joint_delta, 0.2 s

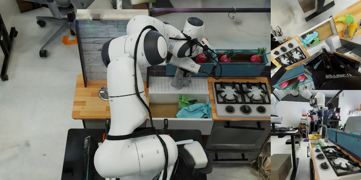R joints 15 48 -38 -101 41 136 -20, 616 -209 198, 0 0 -100, 39 92 1, 0. Camera -485 -23 1508, 60 3 -80, 5 -100 0

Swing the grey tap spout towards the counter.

R530500491494507500587501
